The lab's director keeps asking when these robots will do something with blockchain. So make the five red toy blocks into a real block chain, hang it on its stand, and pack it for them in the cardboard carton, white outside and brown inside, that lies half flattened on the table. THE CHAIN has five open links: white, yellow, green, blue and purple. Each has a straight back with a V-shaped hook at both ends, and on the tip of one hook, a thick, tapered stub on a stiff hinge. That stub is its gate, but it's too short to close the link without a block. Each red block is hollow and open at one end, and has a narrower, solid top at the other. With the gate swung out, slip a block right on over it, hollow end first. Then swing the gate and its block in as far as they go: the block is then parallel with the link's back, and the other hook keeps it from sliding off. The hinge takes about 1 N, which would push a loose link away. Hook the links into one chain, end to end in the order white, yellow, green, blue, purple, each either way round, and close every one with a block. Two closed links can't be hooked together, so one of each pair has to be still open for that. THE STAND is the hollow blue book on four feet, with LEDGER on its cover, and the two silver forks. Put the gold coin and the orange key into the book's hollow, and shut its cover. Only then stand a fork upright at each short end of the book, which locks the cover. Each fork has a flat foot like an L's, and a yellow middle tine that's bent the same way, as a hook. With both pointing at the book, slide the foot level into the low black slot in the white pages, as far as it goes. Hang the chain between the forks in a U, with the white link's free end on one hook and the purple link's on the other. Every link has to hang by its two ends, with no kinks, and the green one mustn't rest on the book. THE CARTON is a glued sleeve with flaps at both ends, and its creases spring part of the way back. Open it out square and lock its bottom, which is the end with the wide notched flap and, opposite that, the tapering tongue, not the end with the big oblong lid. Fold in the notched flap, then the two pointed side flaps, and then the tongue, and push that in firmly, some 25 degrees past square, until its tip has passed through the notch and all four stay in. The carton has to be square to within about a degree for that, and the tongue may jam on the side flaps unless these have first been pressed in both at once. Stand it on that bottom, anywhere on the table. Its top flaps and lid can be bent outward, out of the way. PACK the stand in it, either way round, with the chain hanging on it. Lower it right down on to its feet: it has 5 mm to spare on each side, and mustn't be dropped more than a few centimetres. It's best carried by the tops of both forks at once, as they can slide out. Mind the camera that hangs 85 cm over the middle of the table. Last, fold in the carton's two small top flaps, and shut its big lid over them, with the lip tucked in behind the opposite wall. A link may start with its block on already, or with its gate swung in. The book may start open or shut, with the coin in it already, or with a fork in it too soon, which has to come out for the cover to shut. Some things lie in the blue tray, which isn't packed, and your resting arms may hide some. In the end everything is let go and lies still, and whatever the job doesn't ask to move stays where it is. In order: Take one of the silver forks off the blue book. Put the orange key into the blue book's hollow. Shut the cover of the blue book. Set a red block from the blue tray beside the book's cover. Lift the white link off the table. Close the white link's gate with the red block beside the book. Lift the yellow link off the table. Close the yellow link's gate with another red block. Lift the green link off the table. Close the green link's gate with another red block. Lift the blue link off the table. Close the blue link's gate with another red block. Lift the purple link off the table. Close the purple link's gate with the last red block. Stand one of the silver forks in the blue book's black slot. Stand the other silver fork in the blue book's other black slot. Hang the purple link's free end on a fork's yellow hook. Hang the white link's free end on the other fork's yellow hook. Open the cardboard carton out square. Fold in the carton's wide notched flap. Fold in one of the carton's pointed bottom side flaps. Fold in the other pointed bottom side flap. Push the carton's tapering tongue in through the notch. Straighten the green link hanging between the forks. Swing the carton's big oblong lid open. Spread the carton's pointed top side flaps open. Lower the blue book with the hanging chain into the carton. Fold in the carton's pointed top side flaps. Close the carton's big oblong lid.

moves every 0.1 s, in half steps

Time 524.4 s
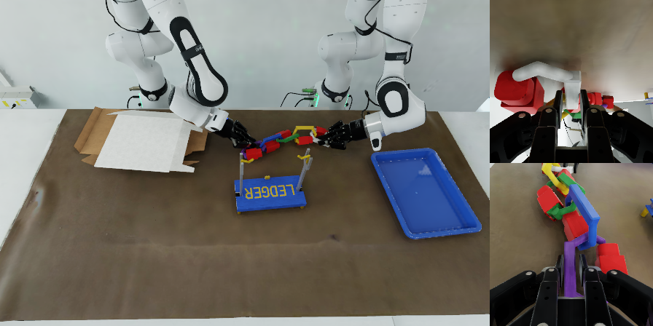C554 R516714428580560494503487401018e423588492 L577713431418556512481493402018e615586500

R502502502500498500478 L500500496502500500478
R502502502500498500487 L500500496502500500486
R502502502500498500487 L500500496502500500486
R502502502500498500487 L500500496502500500486
L500500496
hold
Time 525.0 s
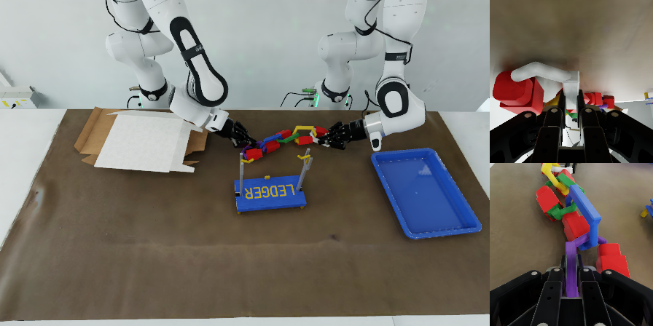C554 R516714428580560494503486401014e423588492 L577713431418556512481493402013e615586500

hold
hold
hold
hold
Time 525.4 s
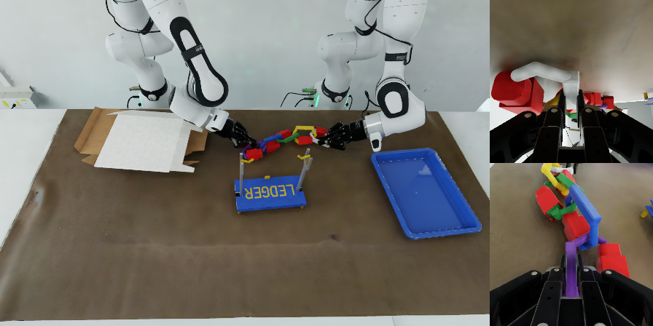C554 R516714428580560494503486401014e423588492 L577713430418556512481493402013e615586500

hold
hold
hold
hold
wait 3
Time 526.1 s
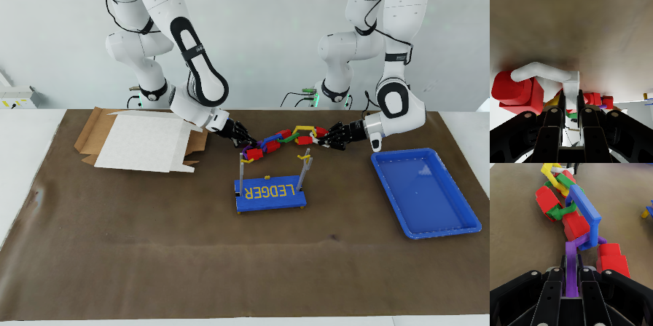C554 R516714428580560494504486401014e423588492 L577713430418556512482494402013e615586499

R498492500502500502490 L500490500500500498490
R498482500 L496480498500498496490
R498466498502500506490 L490464492500498490490
R496450496502500510490 L484450486498496486490
R494430492502502516490 L472432476496494474490
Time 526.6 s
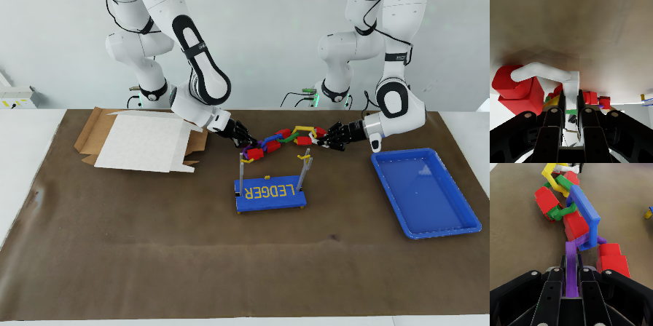C554 R517713427578563498507488401014e423587493 L575711428419557512483497401013e614586501

R492412490502504520490 L464420470494492462490
R490400490500506526490 L454410466494490452490
R488394492498508528490 L448404464492488448490
R486394492498508528490 L446402462492488446490
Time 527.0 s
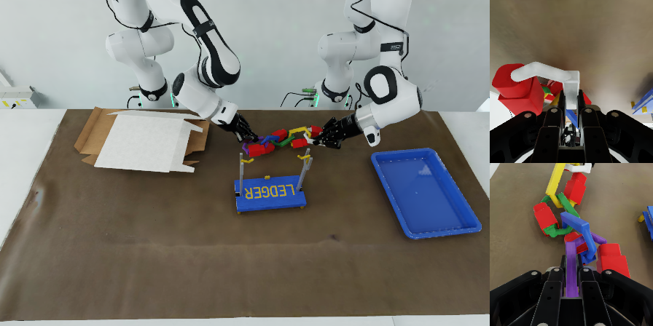C554 R517703425569573500509492401014e420585500 L567702421432573511487502401014e610585511

R484394492498508528490 L450404460490486446490
R484394490500508528490 L452404456490486448490
R484392490500506528490 L454404452490486448490
R482390488502506528490 L454400450492486450490
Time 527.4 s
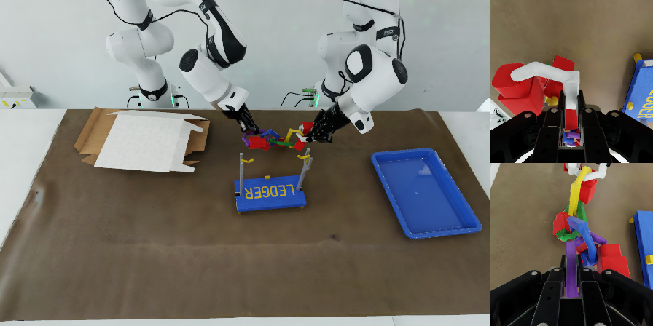C554 R516690424556583501510494401014e418584507 L558690414454588507493505400014e606585519

R480388486502506528490 L454398448492486450490
R480388484502508528490 L454396446492486450490
R480388486500508530490 L456396446494486450490
R482390486500506530490 L456400440496486452490
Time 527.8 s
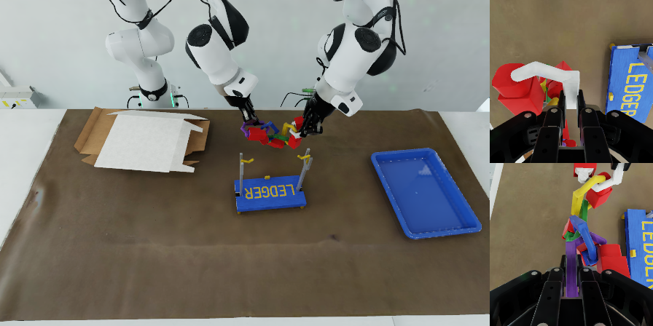C554 R515677422543590503511498401014e417584510 L550676408478598502501502400014e603585517

R484390486500506530490 L454404434498486454490
R480396478500506526490 L452412426500488460490
R480404470500508522490 L452420418502488466490
R476420458500508516490 L454432410502492478490
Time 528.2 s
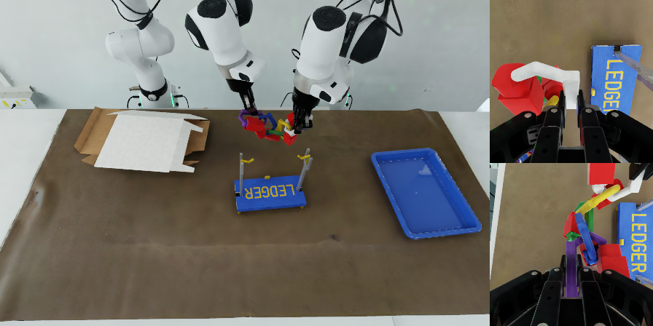C554 R512663419531595503511500401014e417584510 L543664400500600500507501400014e601586504

R478436450500506510490 L456442404500494486490
R486456458500506506490 L470458424500496492490
R488466454 L472464424
R486468450 L470464424
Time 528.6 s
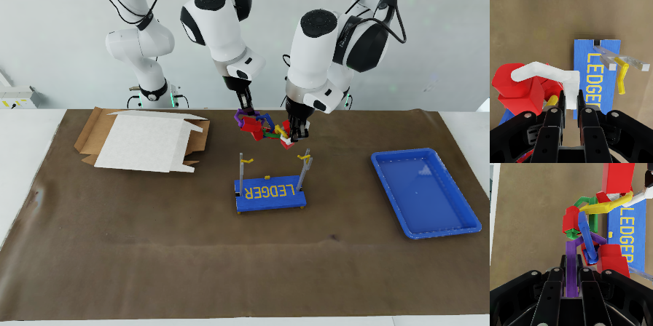C554 R509658413529596503510500401014e417584506 L538660388503600502509502400014e601590487

R490472444 L472466420
R492476442 L474472418
R498480456 L482478438
R502486462 L488484444
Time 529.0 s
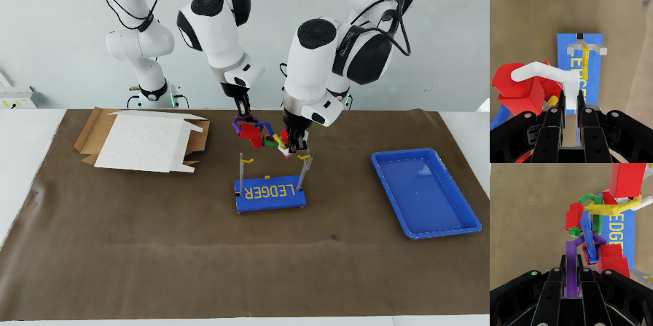C554 R508657405528596503510500400014e418585500 L536659377503600503509502400014e600595475

R504488468 L492486450
R504488470 L494484454496500496490
R502492476 L496486462494500496490
R502494480 L496490472494500496490
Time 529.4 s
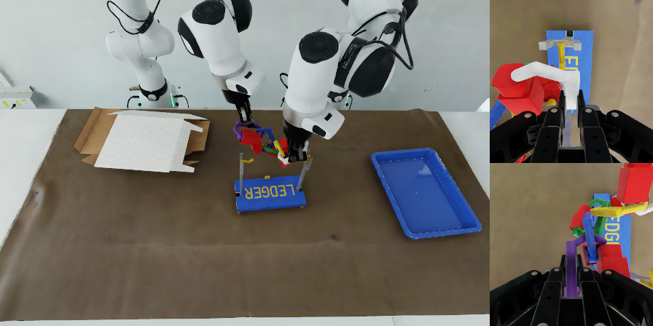C554 R509659401528596504510501401014e419586496 L535661371502600504509503400013e599600469

R500496484 L498492478494500496490
R500494486 L498488484494500496490
R500494488 L500488488492500494490
R500494488494504500490 L500490490492500494490
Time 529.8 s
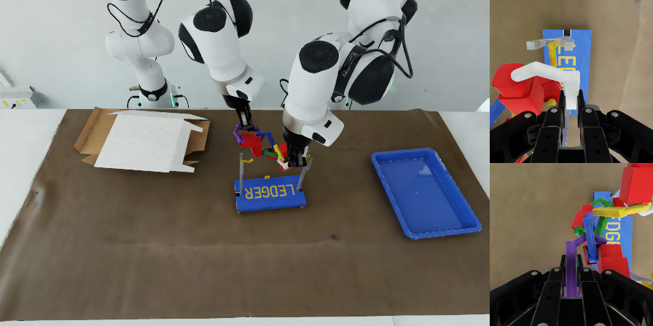C554 R509661400528596505510502401014e419587494 L535664370502600505509504400013e599601467

R500496490494504500490 L498492490492500494490
R500496492494504500490 L498490492492500496490
R500492494494504500490 L498486492492500496490
R498490496494504500490 L498482492490500496490
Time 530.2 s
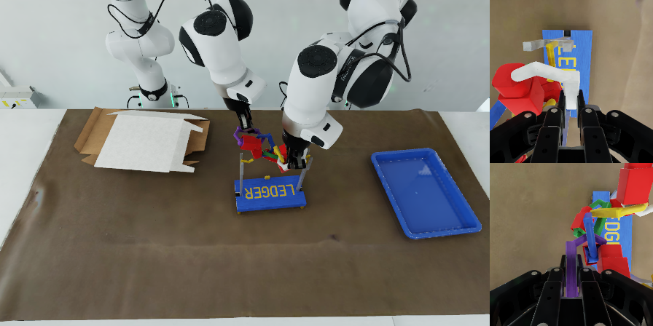C554 R509663399528596505510502401014e419587493 L535665370503600505509505401013e599602466

R498486498494504500490 L498480492490500496490
R498486498494504500490 L498478492490500496490
R498486498494504500490 L498478492490500496490
R498486498494504500490 L498478492490500496490
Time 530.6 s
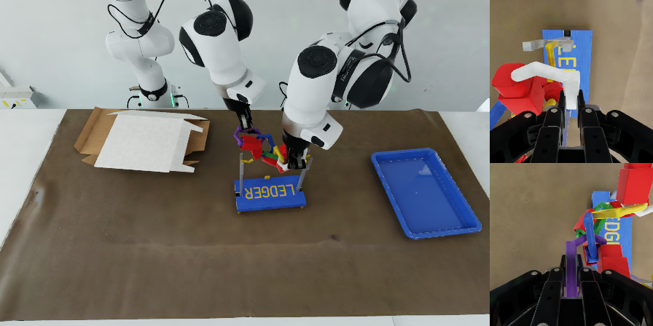C554 R509663399528596505510502401014e419587493 L535665370503600505509505401013e599602466

R498486498494504500490 L498478492490500496490
R498486498494504500490 L498478492490500496490
R496486500 L500478494490500496490
R496488502 L502482498492500498490
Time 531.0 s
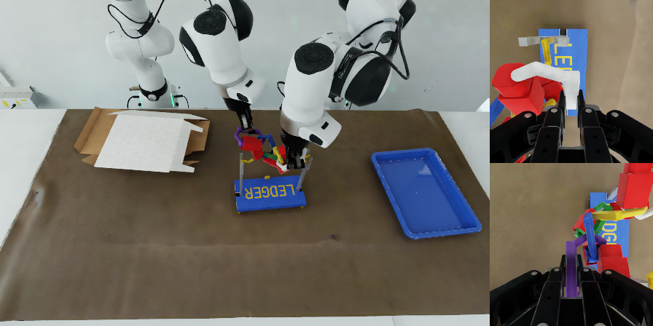C554 R510662398529596503509501400014e419587493 L534664368503600502509502400013e598602466

R494490506 L506486502
R494490506 L508488502
R492490506 L510490504
R492490506 L510492506
R492490506 L508490506
R492490506 L508490506
R492490506 L508490506
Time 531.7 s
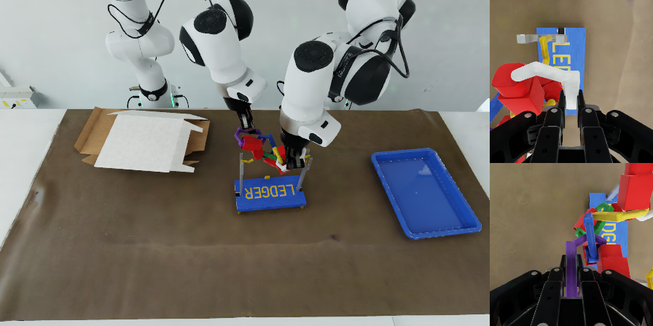C554 R510662398529596503509500400014e419587493 L534664368503600502509501400013e598602466

R492492506 L508492506
R492494506 L508492506
R494498506 L508494506
R496502506 L508496506
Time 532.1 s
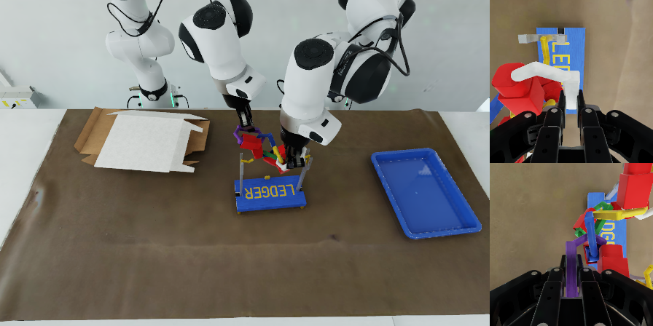C554 R509661399528596502508499400014e419586494 L534663368503600501509501400013e598601467

R498502504 L508498506
R498504502 L508498506
R498504502 L508500506
R498504502 L506500506
